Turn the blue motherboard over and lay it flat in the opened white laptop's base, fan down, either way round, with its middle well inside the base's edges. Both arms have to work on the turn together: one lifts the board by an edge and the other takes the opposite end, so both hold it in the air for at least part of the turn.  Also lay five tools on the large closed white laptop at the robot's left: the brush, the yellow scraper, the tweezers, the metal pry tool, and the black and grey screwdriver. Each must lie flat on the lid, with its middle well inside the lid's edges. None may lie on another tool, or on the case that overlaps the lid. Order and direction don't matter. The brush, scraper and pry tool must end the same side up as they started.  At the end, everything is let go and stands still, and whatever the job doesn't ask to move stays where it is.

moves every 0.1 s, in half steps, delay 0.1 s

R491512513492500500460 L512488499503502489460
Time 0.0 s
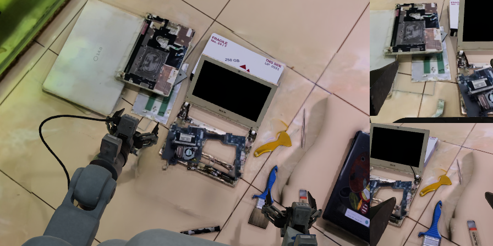C575 R566808288507558581600500491101e558733142 L470812341531560573592501461102e414755201

R482524524484500502460 L526474497505504480460
R473528543480500504460 L533468493505504474460
R470534546478502502477e517568568 L541460492507504467472e474486495
R467536551476502503489e521572579 L541458490509506466484e468484499
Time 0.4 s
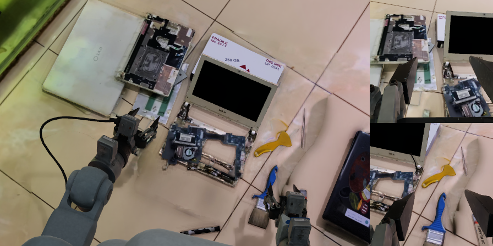C575 R563814292507568573600501490058e560741149 L477806340542551575590487458057e414754200

R466540547473498501500 L538464489508506469492
R469540551476498503500 L542464488505506467500
R472542548475496499500 L541462490507506467500e492496500
R473546545472496498500 L539462491507506467500e487498506
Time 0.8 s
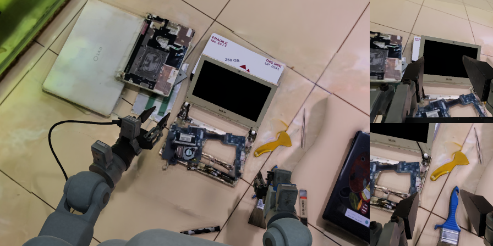C575 R556823301505581559599503489051e577751170 L486796339556534575583469453046e411752199

R470544548475496499500 L542468488505506467500
R476544546475498499500 L543464492507506467500
R478546546473500499500e539500649 L546460493508506464500e502508514
R480546547475500499500e525494645 L544462494507506467500e497510520
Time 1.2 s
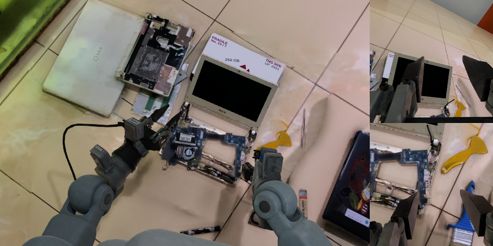C575 R549832308502591541599502489051e594753199 L494787337565514574570452447046e411753200

R486544544479498498500 L541470492506506471500
R491532527485498498500 L526480497505504480500
R495528520487500498500e501490568 L522484496501502483500e496506516
R494526516487500498500e502488566 L520482496504502484500e489504520
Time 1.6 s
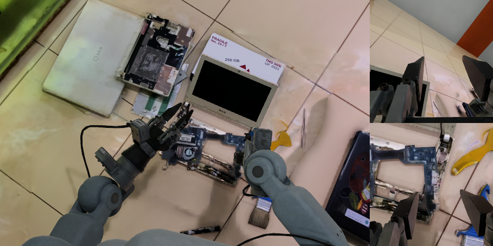C575 R545839315502596528599501489051e596753221 L501780336569499572559442443046e412755202

R495522520489500499500 L524484495504504486500
R498520515489500499500 L518488497503504489500
R499518511492500500500e503484547 L512490499501502489500
R501510510e514478540 L508494500500500494500e487500514
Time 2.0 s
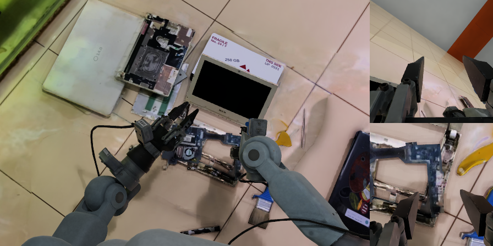C575 R543844318501598520599501489051e596751231 L505777335570490571552439440046e412756205

R504510505496500499500 L508494500500500494500e482500518
R501514502493500498500 L512492497502502493500
R499516504494500500500e503482539 L512492497502502493500
R499516504494500500500e511474545 L510494499502502493500
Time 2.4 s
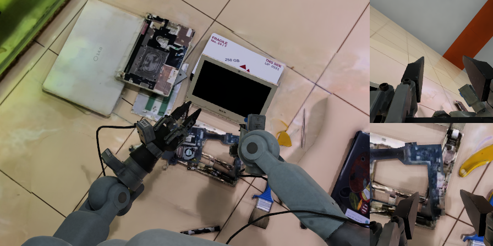C575 R543846318501599516599501489051e597749237 L506775335570486570549437440046e410756207

R509508508 L508494500
R506504505 Le489500512
Re505494509 Le488498510
Re504494507
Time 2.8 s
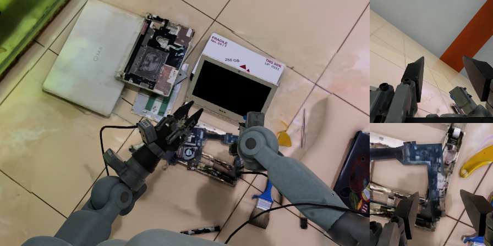C575 R543848319501599514599500489051e598746241 L507774335570484570547436439046e411757209

hold
hold
hold
R502524501
R502546501
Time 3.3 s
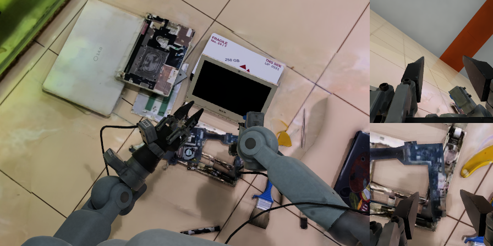C575 R543848319501599514599500489051e598745242 L508774335570484570546436439046e410756209

R501558496
R502562493e491492527
R503550495e497484534
R509536504
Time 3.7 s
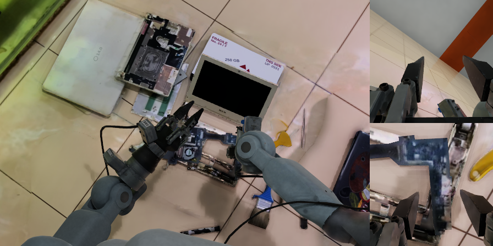C575 R543859319501599514599501489051e596746245 L508774335570484570546436439046e410756209

R503522503
R500516500
R500510500e502484522
R499510498e506480527
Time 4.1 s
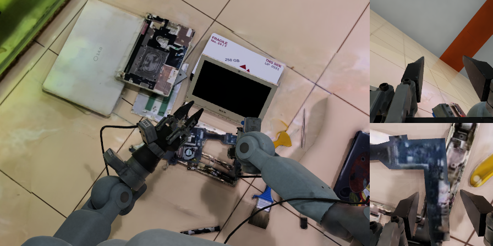C575 R544863320502599515599500489051e595745248 L508774335570484570546436439046e410756209

R503504503499500498462
R502504501500500500462
R498502501500500500472
R500500500500500500486
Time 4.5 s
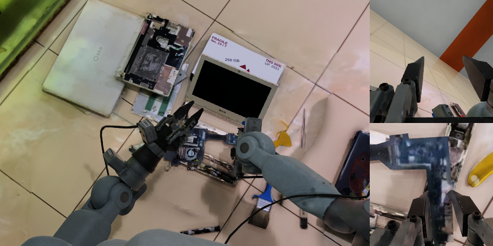C575 R545863320502599514599499488028e596742251 L508774335570484570546436439046e410756209

R500500500500500500485
R500500500500500500485
hold
hold
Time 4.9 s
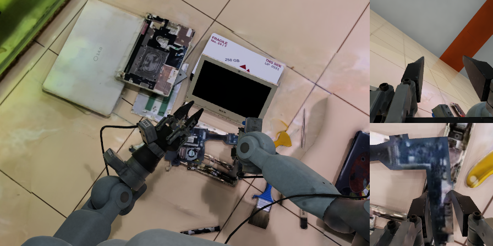C575 R545863320502599514599499488028e596742251 L508774335570484570546436439046e410756209

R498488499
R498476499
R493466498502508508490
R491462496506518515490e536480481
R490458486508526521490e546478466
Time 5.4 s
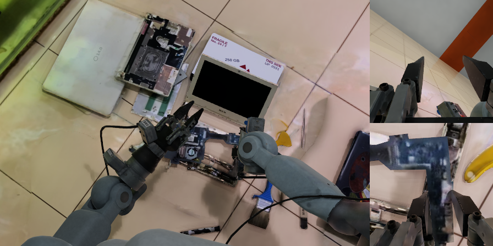C575 R545859319500599515599502483028e599741249 L508774335570484570546436439046e410756209

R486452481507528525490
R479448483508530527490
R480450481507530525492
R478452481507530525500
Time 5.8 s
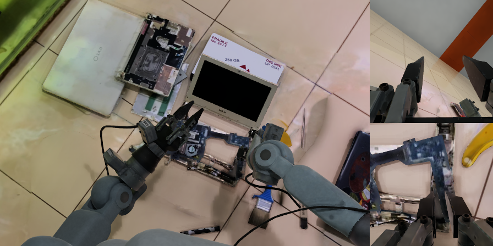C575 R543850316488597521591519463013e608737240 L508774335570484570546436439046e410756209

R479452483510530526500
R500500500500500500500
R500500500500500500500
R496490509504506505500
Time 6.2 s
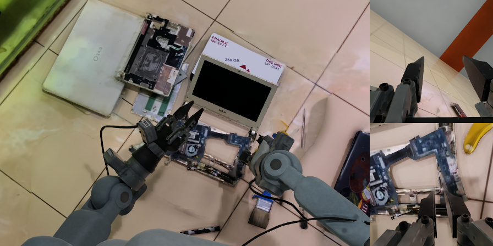C575 R542846313482595526584528454013e611736233 L508774335570484570546436439046e410756209

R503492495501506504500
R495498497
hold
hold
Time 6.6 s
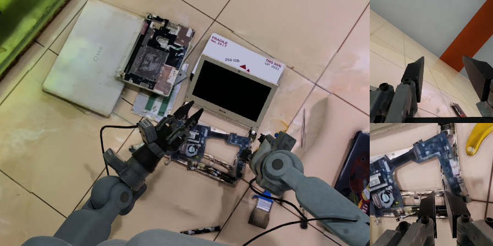C575 R542844315481594528582531452013e612736233 L508774335570484570546436439046e410756209

hold
R503512503497488488536
R509522508492476479536
R512524513491472476526
R523526516492472473509
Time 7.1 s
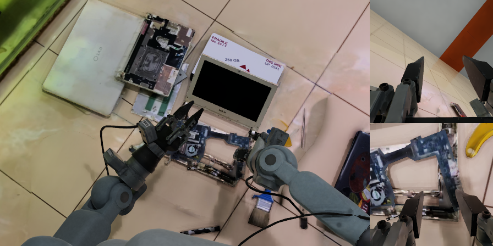C575 R542847315487597522589522460043e609737238 L508774335570484570546436439046e410756209

R520528513490472474500
R518530513491474476500
R516542512495482483500
R514554506497488488500
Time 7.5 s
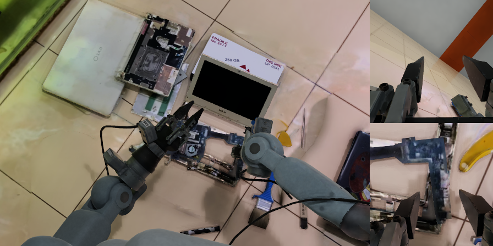C575 R545853318499599516597504477048e603738247 L508774335570484570546436439046e410756209

R511550501496494493500
R506538500
R506526498
R505522496
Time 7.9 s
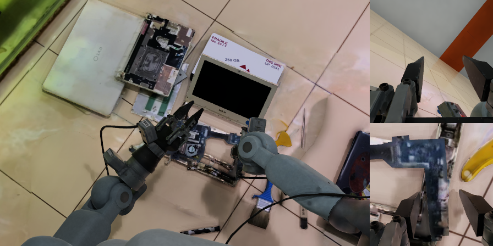C575 R546861319503599514598500481048e598740251 L508774335570484570546436439046e410756209

R501514498
R499510498e501490512
R502506499500500500466e504486513
R505502503502500499466
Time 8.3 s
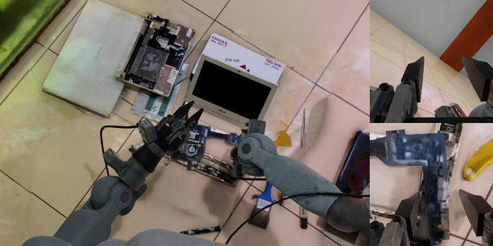C575 R546864318503599513598500481044e597741252 L508774335570484570546436439046e410756209

R503500503502500499475
R504500501500500500487
R508498498500500500487
R509496495500500500487
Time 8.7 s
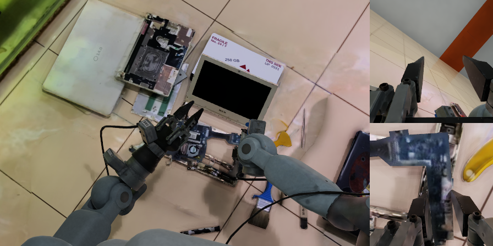C575 R546864318502599514598500481028e598740252 L508774335570484570546436439046e410756209

R517496487
R520498482
R518500482
R510500485e515486500
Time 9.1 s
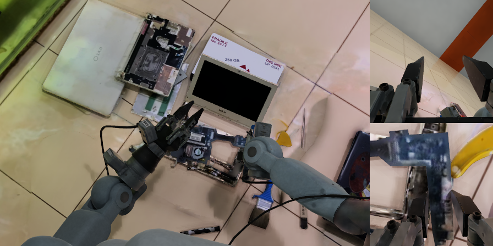C575 R550863316503599514598500480028e600738251 L508774335570484570546436439046e410756209

R507498488e513486502
R512498492
R511498495
R510498493
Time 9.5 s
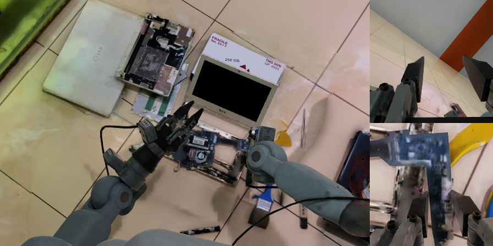C575 R552863313503599514598500480028e603737250 L508774335570484570546436439046e410756209

R505498494
R503500495
R501502496
R503502497500500500514
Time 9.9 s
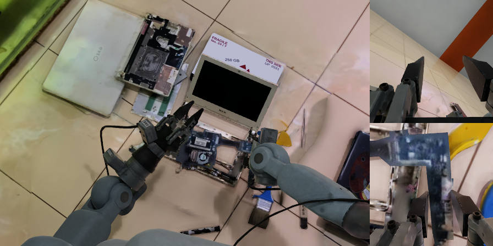C575 R553863312503599514598500480028e604736249 L508774335570484570546436439046e410756209

R499502498500500500511
R500500500500500500509
hold
hold
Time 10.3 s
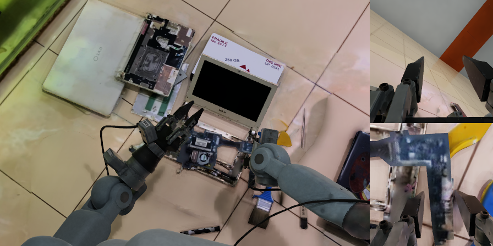C575 R554863312503599514598500480038e604736249 L508774335570484570546436439046e410756209

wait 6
R502506501500498500500
R506512505502496499500
R506510505502498499474
R502506501500500500474
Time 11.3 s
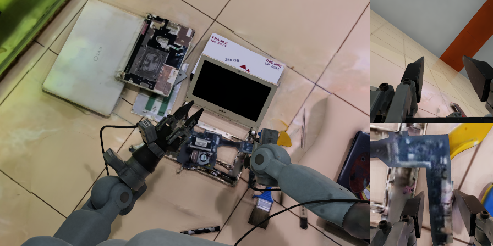C575 R554864312502599515598500482038e604736249 L508774335570484570546436439046e410756209

R500502500500500500481
R502502499500500500485
R501490498500500500485
R499478498500500500485
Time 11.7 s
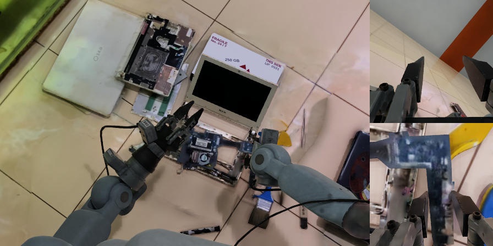C575 R554865312503599515598500482028e604736249 L508774335570484570546436439046e410756209

R496466495502508508490
R489460497506516515490
R489454491508524521490
R479450483509528524490
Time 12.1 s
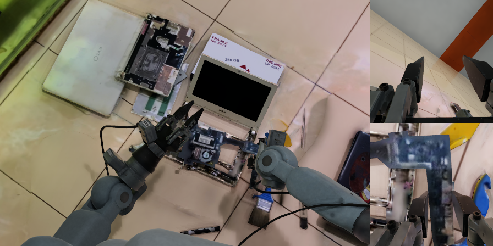C575 R555859311498599516596506474028e609733244 L508774335570484570546436439046e410756209

R475446486509530524490
R471444487510530526490
R469444492510528526490
R471444492509528524490
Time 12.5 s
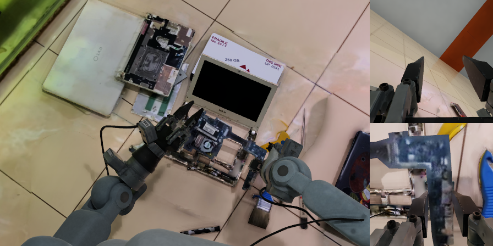C575 R551849307486596524586524455028e616730233 L508774335570484570546436439046e410756209

R465444495510528526490
R466446497510530526490
R466448499509530524490
R465448500509528524490
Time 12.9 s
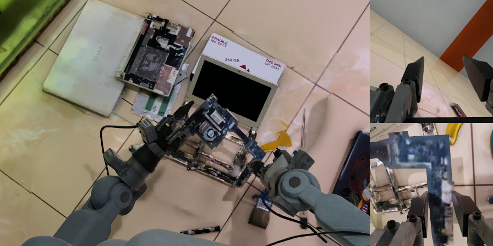C575 R546839306476591533569540440028e620727224 L508774335570484570546436439046e410756209

R461448503509528524490e502504449
R464448504509530524490e500508450
R460448505510530526490
R462450507511530524490
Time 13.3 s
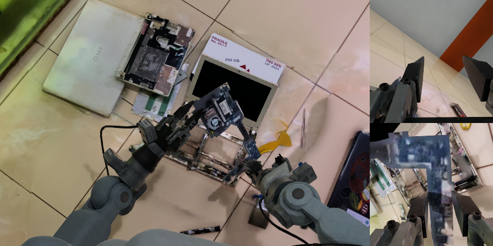C575 R539829307469584544546554430028e621728215 L508774335570484570546436439046e410756209

R460452507511530524490
R459452508509528524490
R461454509509528524490
R458452514510530526490
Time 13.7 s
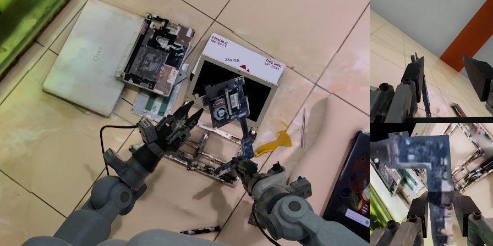C575 R532821308467575557521564426028e620730209 L508774335570484570546436439046e410756209

R465464510508522521490
R474472510506516513490
R489484505504508505490e486516481
R493490504e492510486
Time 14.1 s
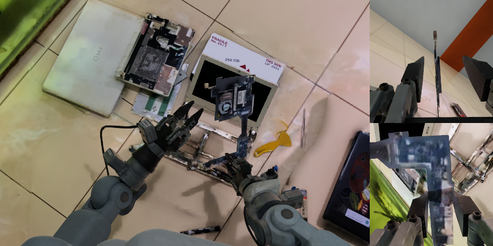C575 R527815309467569564502569427028e617733205 L508774335570484570546436439046e410756209

R499496502
R499496504
R499496504
R499496504
R499496504
R501496504
R501496502
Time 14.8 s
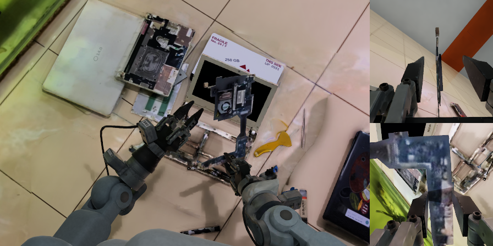C575 R526814310467569565501569428028e616735203 L508774335570484570546436439046e410757209

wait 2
L521498521
L539496541
L539490541
L532492532499500498500
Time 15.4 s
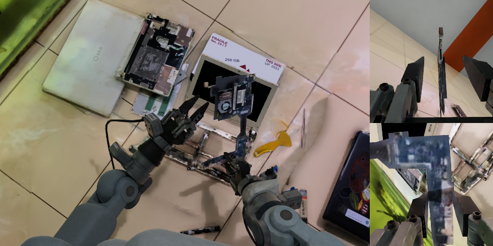C575 R526814310467568565501569428028e616735203 L512774340570484570547436439046e413759213

L529496527e505512538
L528494525e499510540
L523496521
L519498515
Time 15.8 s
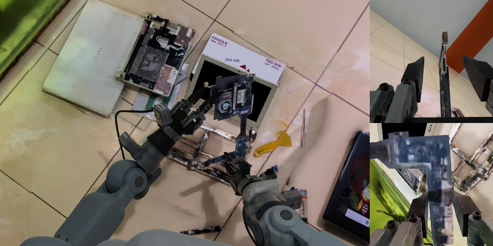C575 R526814310467568565501569428028e616735203 L517773345570484570546436439046e414761220

L515498515
L510498507e493500519
L509498508500500500480e489500520
L510498507500500500480
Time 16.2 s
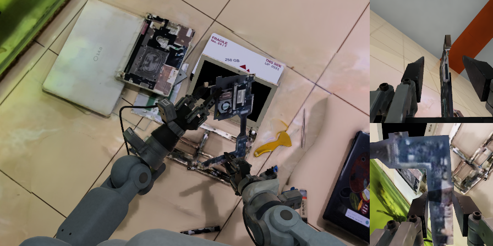C575 R526814310467568565501569428028e616735203 L519772347570484570546436439043e415762223

L513496511499500498485
L513496511
L508498506500500500474e498500513
L503498503500500500474e493498510
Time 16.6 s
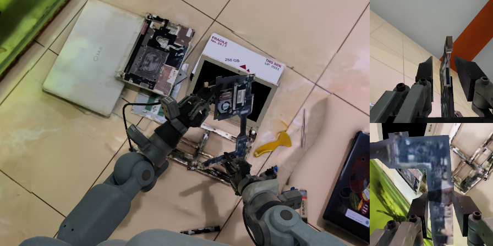C575 R526814310467568565501569428028e616735203 L521772349569484570546435439021e415763226

L502498499500500500484
hold
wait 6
R493502512508498506490 L501492502508498506496
R488504524514496513490 L501482502515496510496
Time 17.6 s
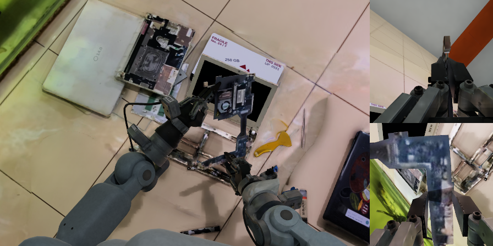C575 R526814310467568565501569428028e616734203 L521772349569484570546435439005e415763227

R481508537521496517490 L503478503521496517496
R478508546526496519490 L503474503524496520496
R477508550527494521490 L505474503527494521496
R478508552529494521490 L504476501527494521496
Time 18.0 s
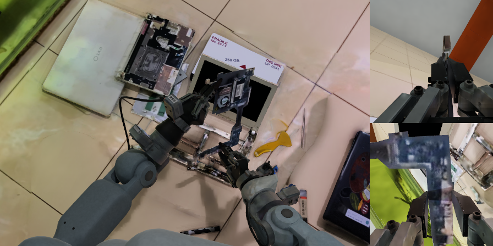C575 R522814318456551574494580441028e612739203 L522766350569480570556453431005e414763228

R478506552529494521490e455548509 L506478500527494521496e488498518
R478506554529494521490e449550517 L508482500527494521496
R478504554527494521490 L512484499527496521496
R478504554526494519490 L508486500527494521496
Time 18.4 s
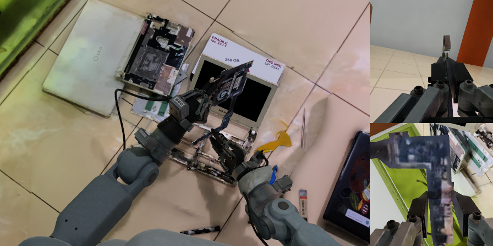C575 R517814327447530580484589456028e605746205 L523761350569477569564475428005e412762230

R477500557528496519490 L510488499527494521496
R477500557528496519490 L510492499527494521496
R483502549523496516490 L509496502522496519496
R488504539518496513490 L509502502517496514496
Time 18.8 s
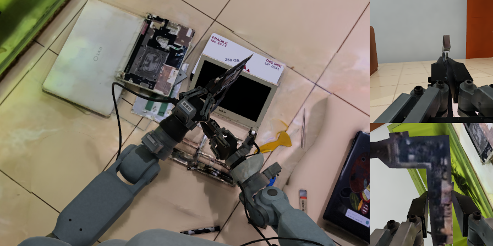C575 R510812339441501581470592476028e592756215 L525757349570473566569503428005e413763232

R497506520508498506528 L504504501509498508496
R506508507500500500528 L501506502
R510506497499502498523
R507506496499500498507
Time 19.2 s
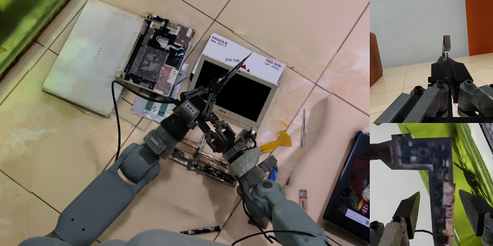C575 R509812342440494580466592482051e588758221 L526758350570473566570510429005e413763233

R520508476 L503510495501502504496
R533510457 L505520490504502507496
R542522450498498484500 L510540476510506514496
R542528457497496470500 L511556468512508519496
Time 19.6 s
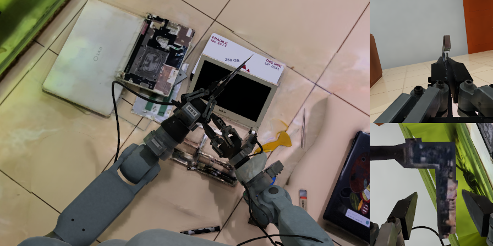C575 R514813337439495579469593482055e592756217 L527760348572473564569515429005e413763233

R545528460500494463500 L510566468513508523496
R541530453499494461500 L511564466515506523496
R541534447497494461489 L510566468512506521496
R538532445498494463489 L511566466512508521496
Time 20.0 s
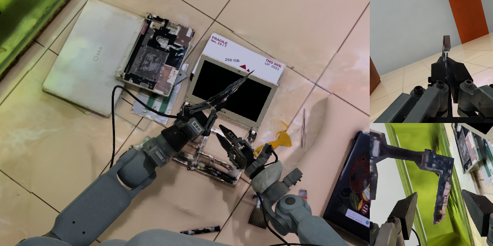C575 R523818329438512577495598481053e602749211 L529772341579479557561533428005e411762233

R541532447498494463492e535466461 L508564469512506521496
R540534445498494463500e530466460 L508562471512506521496
R529520465498498478500 L505540482508504512496
R530518466498498480500 L505540482508504512496
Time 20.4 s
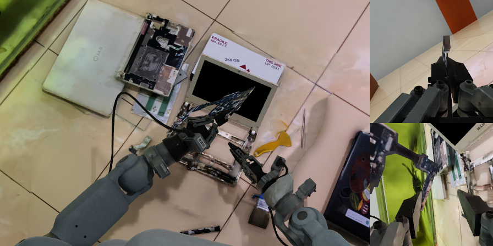C575 R531824319439527575519596481045e609743205 L532783335584485552552547429005e410762233

R538526458499496469500 L508548477511506516496
R533526463497496476500 L505538482508504512496e488496516
R529522463498496478500 L506538484508504512496e487494520
R539528455500496471500 L508546479511506518496
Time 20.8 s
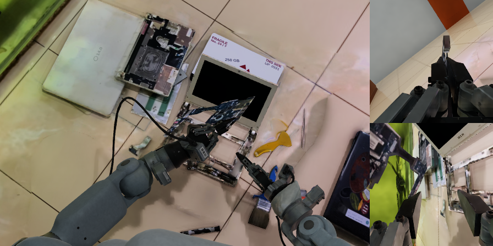C575 R538828312443538573537591481045e614736201 L533791330587491548545556431005e409761234

R535526461498498478500 L507540481508504512496
R532524460498496478500 L504540484508504512496
R544524456499494469500 L508546479511506518496e495498518
R538524460497498476500 L508538483508504512496e492496521
